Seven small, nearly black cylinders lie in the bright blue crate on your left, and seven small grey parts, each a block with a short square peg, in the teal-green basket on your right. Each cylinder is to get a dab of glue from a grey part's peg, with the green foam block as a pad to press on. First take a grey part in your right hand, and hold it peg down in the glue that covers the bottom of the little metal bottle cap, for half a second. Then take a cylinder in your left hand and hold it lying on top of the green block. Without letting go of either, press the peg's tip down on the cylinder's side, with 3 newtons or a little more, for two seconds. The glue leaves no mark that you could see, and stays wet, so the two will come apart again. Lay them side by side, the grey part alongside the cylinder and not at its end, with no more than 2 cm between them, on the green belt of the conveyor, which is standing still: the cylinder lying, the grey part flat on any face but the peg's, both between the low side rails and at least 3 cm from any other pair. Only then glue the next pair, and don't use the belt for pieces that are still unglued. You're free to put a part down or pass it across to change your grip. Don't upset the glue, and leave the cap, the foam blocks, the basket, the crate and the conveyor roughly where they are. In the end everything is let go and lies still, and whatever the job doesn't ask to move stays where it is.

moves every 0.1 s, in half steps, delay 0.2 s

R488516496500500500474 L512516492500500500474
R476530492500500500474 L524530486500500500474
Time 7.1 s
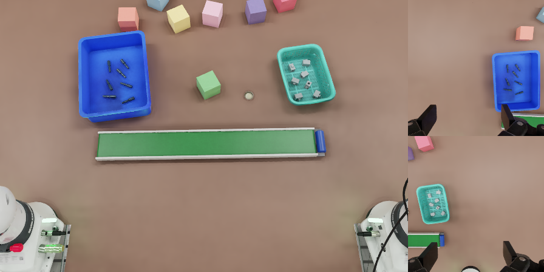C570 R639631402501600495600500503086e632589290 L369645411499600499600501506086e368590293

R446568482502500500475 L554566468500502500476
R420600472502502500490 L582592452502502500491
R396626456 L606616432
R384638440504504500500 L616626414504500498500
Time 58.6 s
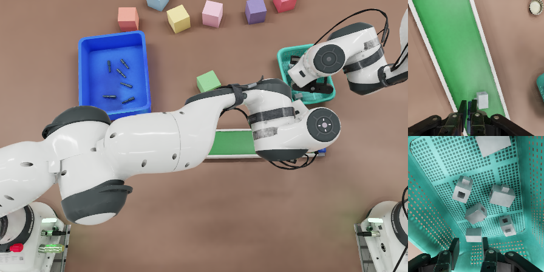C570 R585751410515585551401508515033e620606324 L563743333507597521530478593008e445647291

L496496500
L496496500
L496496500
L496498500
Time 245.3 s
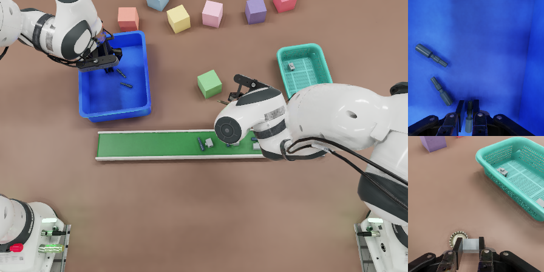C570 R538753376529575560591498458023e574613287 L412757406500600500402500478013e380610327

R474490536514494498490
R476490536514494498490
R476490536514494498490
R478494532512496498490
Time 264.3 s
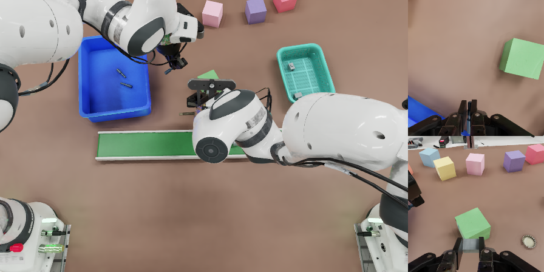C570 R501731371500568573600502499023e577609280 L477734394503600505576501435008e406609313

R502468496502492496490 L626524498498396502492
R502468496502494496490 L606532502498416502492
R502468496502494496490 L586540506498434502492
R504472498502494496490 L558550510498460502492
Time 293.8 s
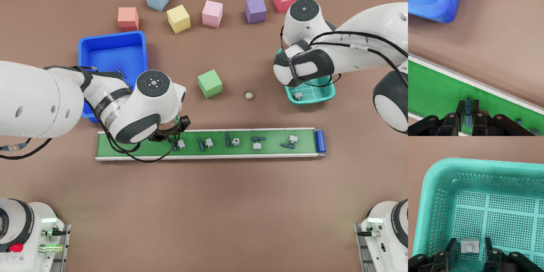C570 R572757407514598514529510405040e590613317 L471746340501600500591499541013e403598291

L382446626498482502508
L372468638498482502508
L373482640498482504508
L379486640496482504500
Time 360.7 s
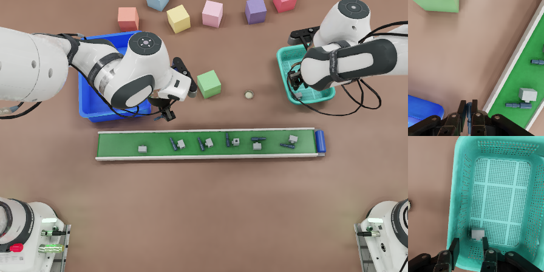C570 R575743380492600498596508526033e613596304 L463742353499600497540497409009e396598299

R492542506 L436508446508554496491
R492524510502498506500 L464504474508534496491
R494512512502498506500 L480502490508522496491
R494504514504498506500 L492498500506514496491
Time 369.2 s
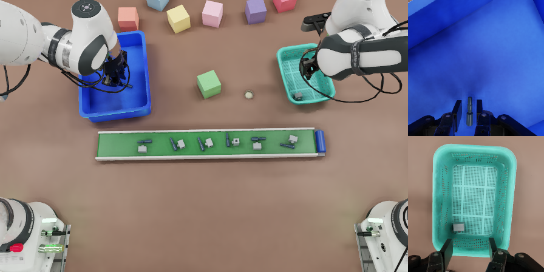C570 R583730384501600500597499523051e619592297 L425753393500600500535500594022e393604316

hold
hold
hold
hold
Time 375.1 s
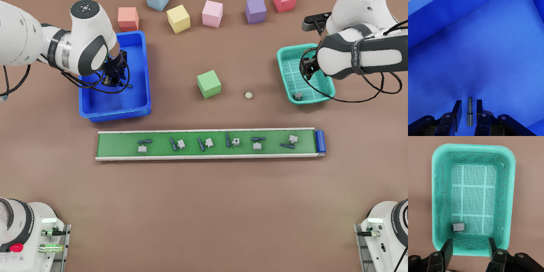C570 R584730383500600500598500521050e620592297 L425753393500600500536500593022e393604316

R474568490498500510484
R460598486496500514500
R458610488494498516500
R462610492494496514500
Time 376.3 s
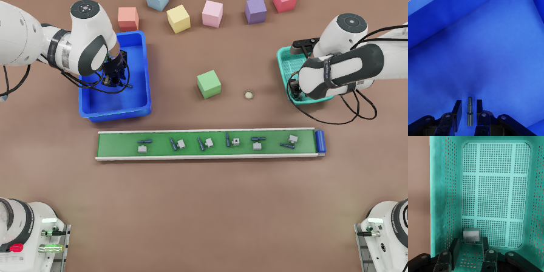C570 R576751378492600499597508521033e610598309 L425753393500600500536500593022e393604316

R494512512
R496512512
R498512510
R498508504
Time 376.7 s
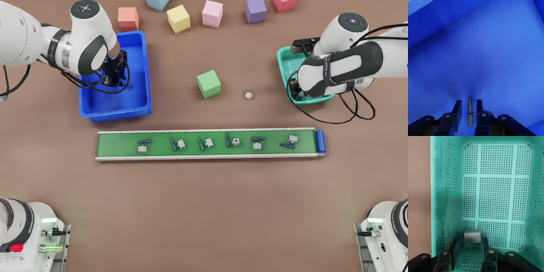C570 R576751379490600498597510521033e610599309 L425753393500600500536500593022e393604316

R498504500
hold
R500496498
R502494498
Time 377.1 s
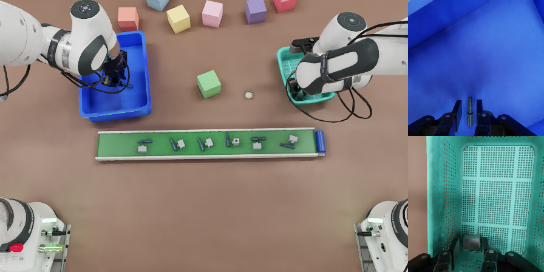C570 R575753380490599498597510521033e610600311 L425753393500600500536500593022e393604316

R502494498
R502494498
R502494498
R502494498
R502494498
R502494498
R502494498
R502494498
R502496498
R502496496
R502498496
R504498496
R504500494
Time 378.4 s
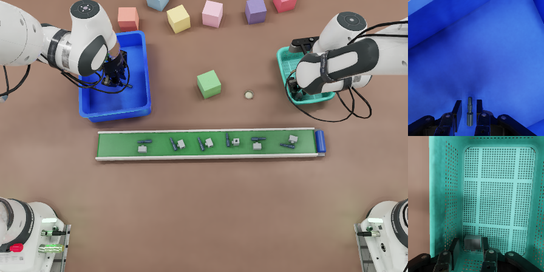C570 R575753380490599498597511521033e610600311 L425753393500600500536500593022e393604316

R504500494
R502500494
hold
hold
hold
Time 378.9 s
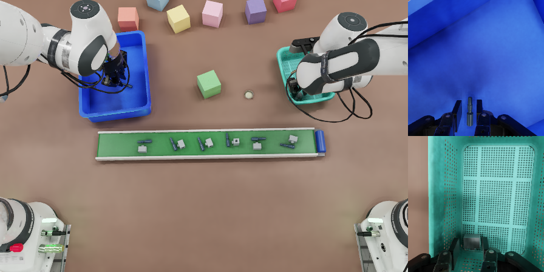C570 R576753380490599498597511521033e610600311 L425753393500600500536500593022e393604316

hold
R500502500
R498504502500496500500
R498510502
R498516504
R498520504
R498526504
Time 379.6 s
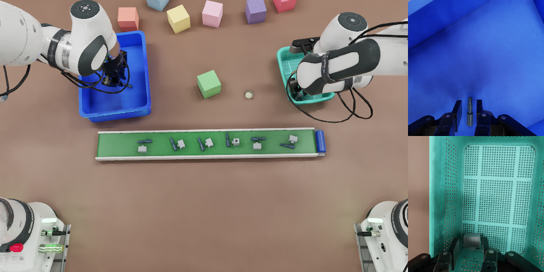C570 R576753380490599498597511523033e610600311 L425753393500600500536500593022e393604316

R498528504
R498528504
R498528506
R496528508
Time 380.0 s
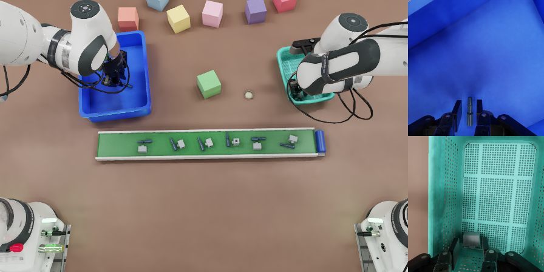C570 R576753379490599497597511523033e610600311 L425753393500600500536500593022e393604316

R496528508
R496526510
R494526510
R494524512
R494524512
R494522510
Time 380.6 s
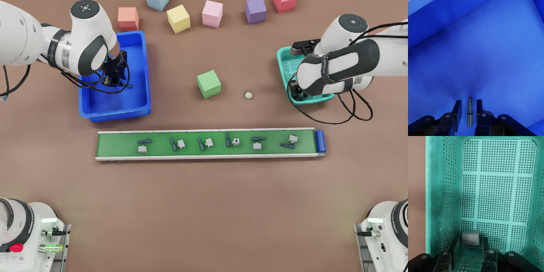C570 R576754378490599497597511523033e610600311 L425753393500600500536500593022e393604316

R496518510
R496510510
R496502510
R498500506
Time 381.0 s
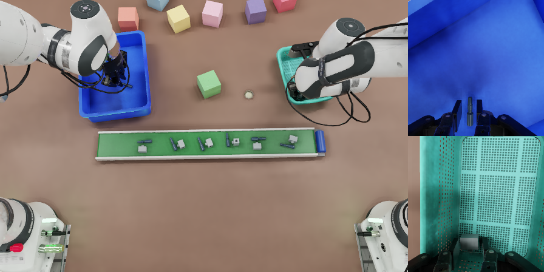C570 R576757379490599498597510523033e609601313 L425753393500600500536500593022e393604316

hold
hold
hold
hold
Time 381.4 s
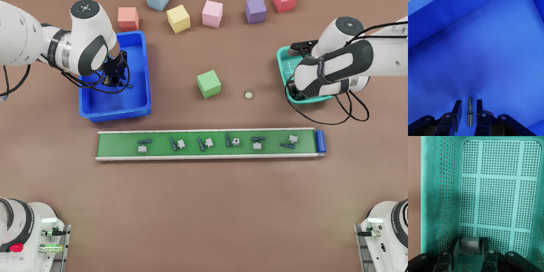C570 R575757380490599498597511523033e608602314 L425753393500600500536500593022e393604316

hold
R500502500498498498500
hold
R498504500498496498500
R500504500
R500504500
R502504498500496498467
R502504498500496498467
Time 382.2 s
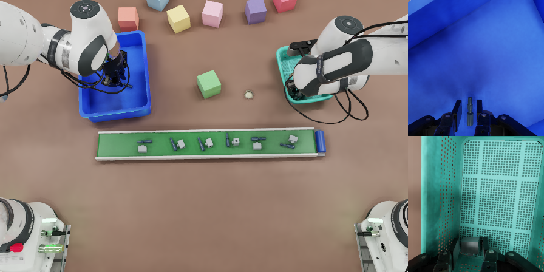C570 R575757380489599497597511524033e608602314 L425753393500600500536500593022e393604316

R504504498500498498468
R508506494500498498476
R508504494500498498476
R508504494500498498476
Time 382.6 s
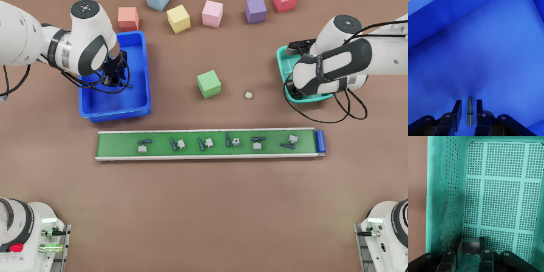C570 R574756381489599498596511525024e608602314 L425753393500600500536500593022e393604316

R508504494
R508504494
R508504494
R508504494
R508504494
R508504494
R508502494
R508498494
R508486494
R508474494
R506444494
R504414494
R476378498500512498490
R448348500502524498490
R396354506502542498490
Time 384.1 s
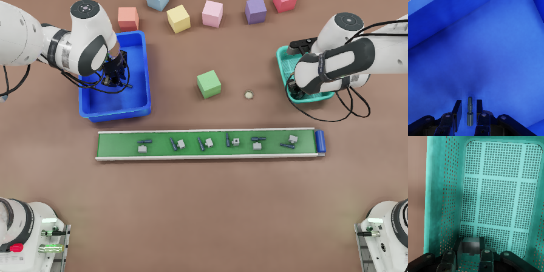C570 R576754381491600496596510526024e609601312 L425753393500600500536500593022e393604316

R358374507504556498490
R330414513504568496490
R316448519502576492490
R310472527500580492490
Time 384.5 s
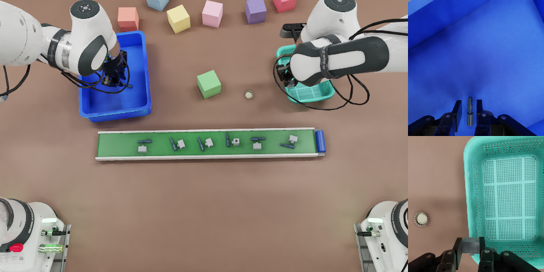C570 R559736381492600499600508503024e609597304 L425753393500600500536500593022e393604316

R306490537500580490490
R308498545498580490490
R310500549498578490490
R324500549500572490490
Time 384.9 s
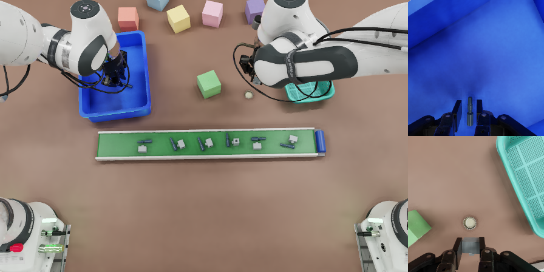C570 R531733382495600500593504464024e598602306 L425753393500600500536500593022e393604316

R338500547500566492490
R372508540502552494490
R402516532502540496490
R438518522502526498490
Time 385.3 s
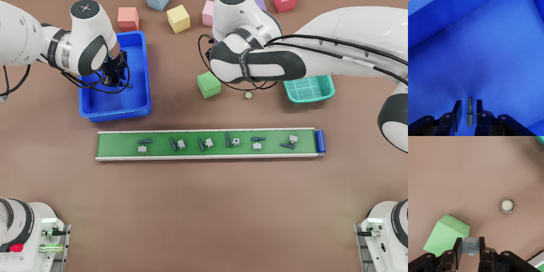C570 R511735385499600499579500439024e586613310 L425753393500600500536500593022e393604316

R462516514500518500490
R476504508500514502490
R480490502500510502490
R480478500500510504490
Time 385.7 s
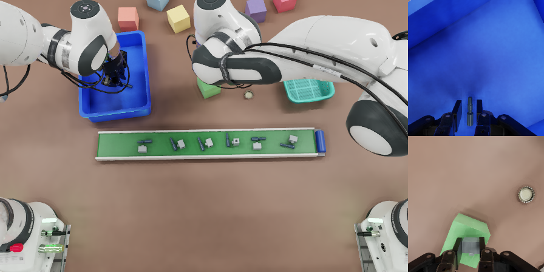C570 R503742388502600499572498431024e579622313 L425753393500600500536500593022e393604316

R480474500500510504490
R480474500500510504490
R480474500500510504490
R480476500500508504490
R482478498500506504490
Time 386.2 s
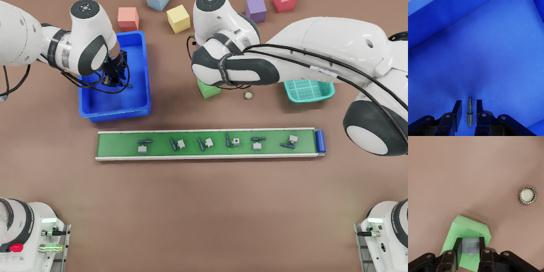C570 R503743388502600499571498430024e578623314 L426753393500600500536500593022e393604316

R488482496
R496488496
R500494496
R504496498
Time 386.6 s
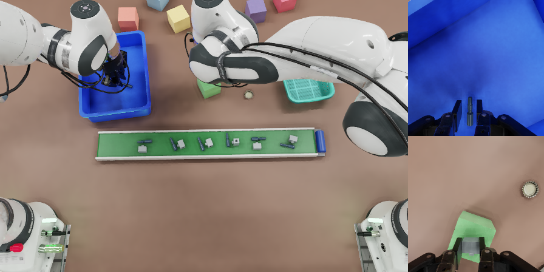C570 R500741388500600500569500428024e578623313 L426753393500600500536500593022e393604316

R504498498
R504498498
R504498496
R502498496
R502498496
R502498496
R502498496
R504498496
R504500496
R502500496
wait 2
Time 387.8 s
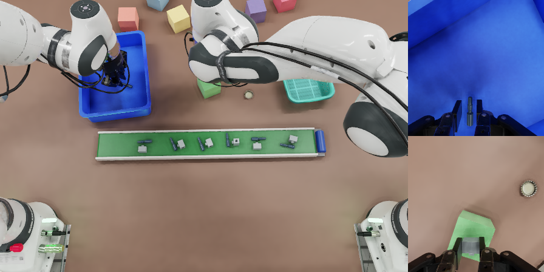C570 R501740388500600499569499428024e578622313 L426753393500600500536500593022e393604316

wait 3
R498502502
R496504502
R494508504
R492512504
R490516504
R490520504
R490522506
R490522506
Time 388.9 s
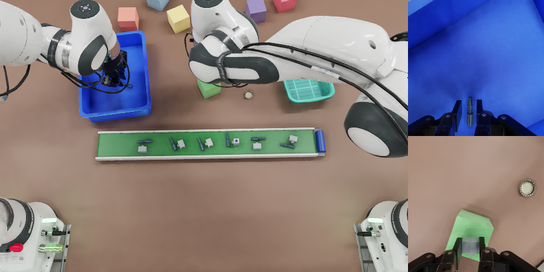C570 R501740388500600499569499428024e578622313 L426753393500600500536500593022e393604316

R490520508502500500526
R490520510502500500526
R490516510502500500526
R490514510502500500518
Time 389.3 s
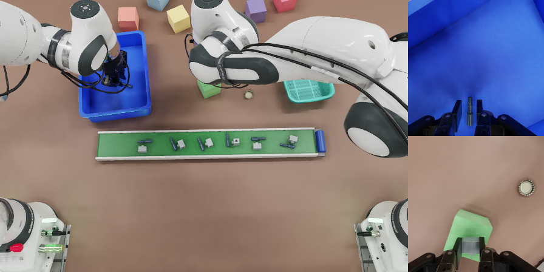C570 R501741387501600499569499428031e578622313 L426753393500600500536500593022e393604316

R490500510500500504507
R490488510498500506500
R492480510484500520500
R496472510472500532500
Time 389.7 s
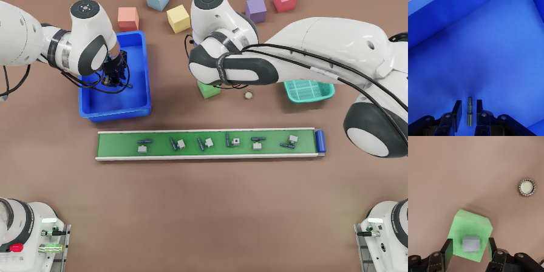C570 R501741387500600499569499428050e578622313 L426753393500600500536500593022e393604316

R502470512456498548500
R508470514446498558500
R510476514440498564500
R504482514440498566500
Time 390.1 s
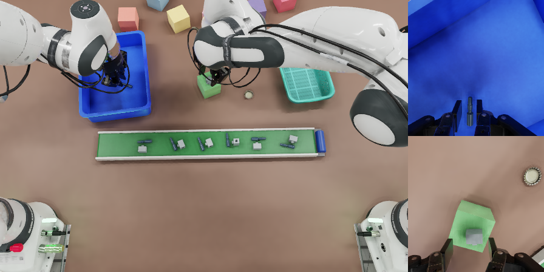C570 R499739387484597484568499427050e583622318 L426753393500600500536500593022e393604316

R494494514452498556500
R484508516462498546500
R478522514476496530500
R474526510486496518500
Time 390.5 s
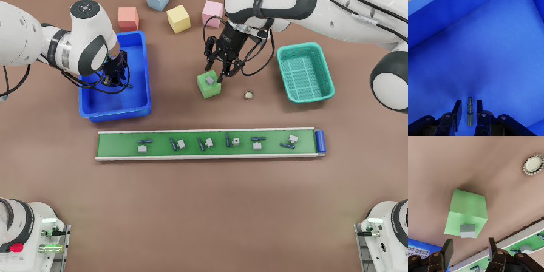C570 R503736387456580458568498427050e594624330 L426753393500600500536500593022e393604316

R476526510494496512500
R480522508496498508500
R486516510498498508500
R492514512498498506500
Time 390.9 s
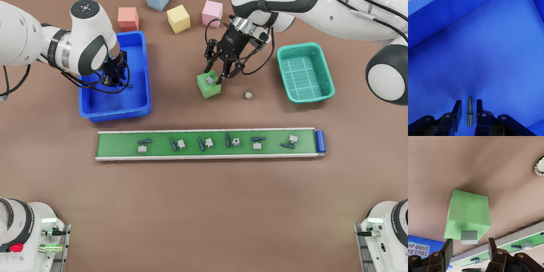C570 R502740387451573452569498427050e595630335 L426753393500600500536500593022e393604316

R492512514500498506500
R492510514500500506500
R492508516500500506500
R492508516500500506500
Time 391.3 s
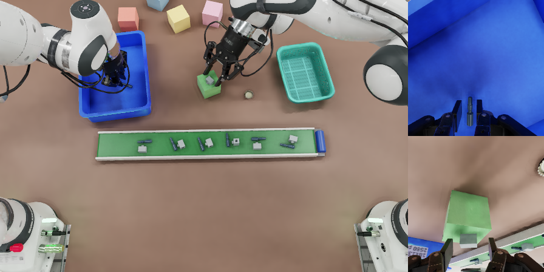C570 R502741386451572451569498428050e595632336 L426753393500600500536500593022e393604316

R492508516500500506500
R492508516500500506500
R494508514
R496506512
R496502508
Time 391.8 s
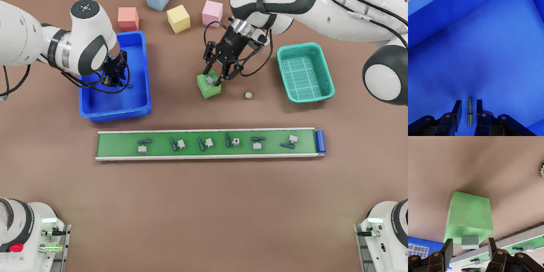C570 R501742387450572451569499428050e595632336 L426753393500600500536500593022e393604316

hold
R498496498
R500496494
R502496494
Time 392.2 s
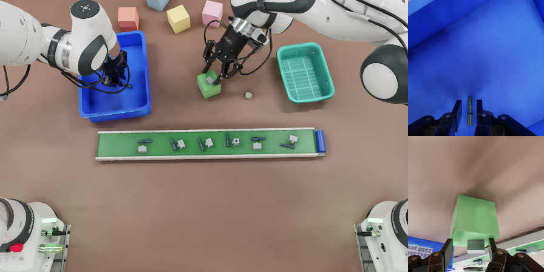C570 R501743389448571452569500427050e595634338 L426753393500600500536500593022e393604316

R504496494
R506498496
R506498496
R504498496
R504498498
R504498498
R504498498
R504498498
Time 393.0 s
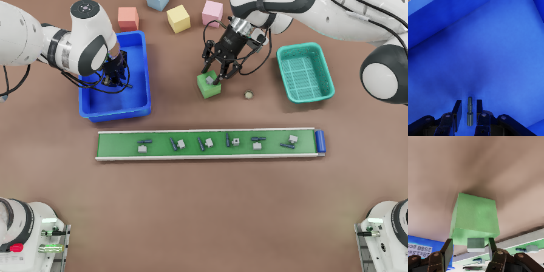C570 R500742389449570451569500428050e595634338 L426753393500600500536500593022e393604316

R504498498
R504498498
R504498498
R504498498
R504498498
R504500498
R504500498
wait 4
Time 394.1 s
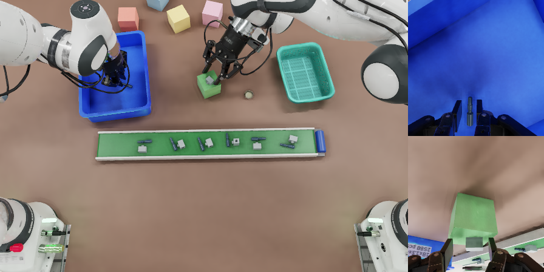C570 R501742388449571451569500428050e595634337 L426753393500600500536500593022e393604316

hold
R498500500 L500502502
R500498500 L500504502
R502496498 L500508502
R504494496500498500500 L500512502
R506498494 L500516502
R508500494 L500520502
R508502494 L500524502
R508504496 L500526502
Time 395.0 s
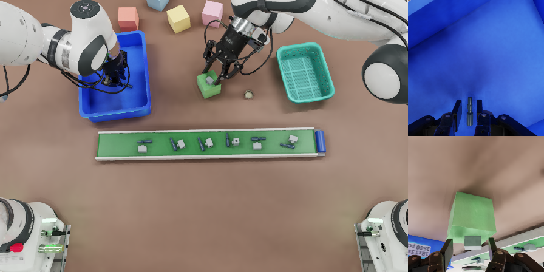C570 R501742388449571451569500428050e596633337 L426753393500600500536500593022e393604316

R504502498500498500460 L500524502
R504502500502498500460 L500522504
R502500500502498500460 L502520506
R502500500502498500466 L502518506
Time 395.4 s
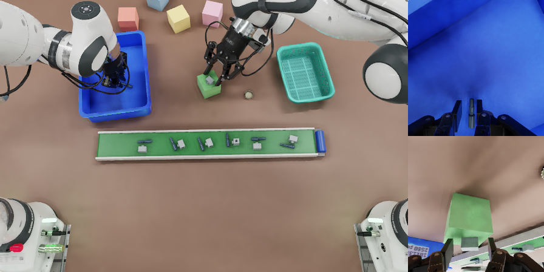C570 R502742387449571451569499428042e596633337 L425754392500600499536501593022e393605316

R502500500502498500477 L502516506
R502500500502498500477 L502516506
R502496500500498500478 L504516508
R502490500 L504512506
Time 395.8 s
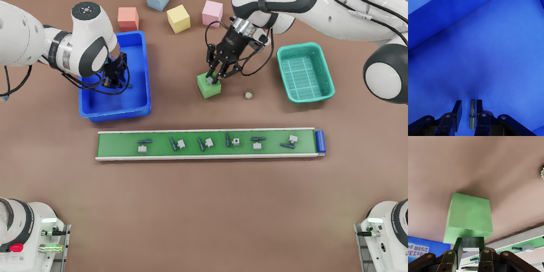C570 R502742387449571451569499428023e596633337 L425755392500600499536501593022e394605316

R506478500504498496490 L504508506
R510464498508496494490 L504502504
R524462494522492478490 L502498502
R538464490534488464490 L500496502
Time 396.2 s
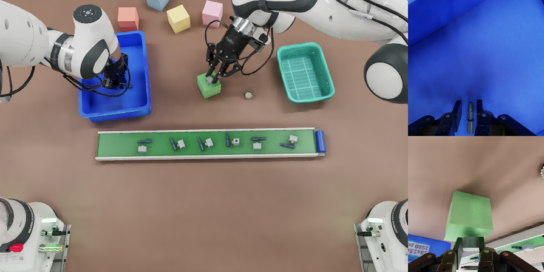C570 R502740387449571451570500428023e596631336 L425757393500600500536500593022e394606318

R550476486550486450490
R554486482560484442490
R558494478568484440490
R562498478572484442490 L502498496
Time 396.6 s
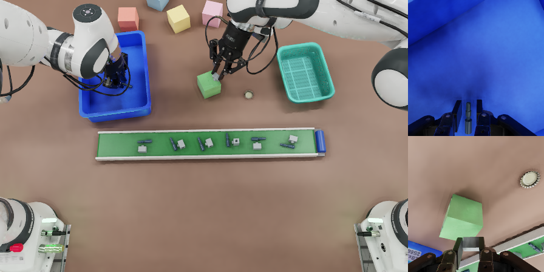C570 R509736387470589465577500436023e593621327 L425757393500600500536500593022e394606318

R564500480574484446490 L502498496
R566498480574482450490 L500498496
R562496482574482456490
R558496484572482460490
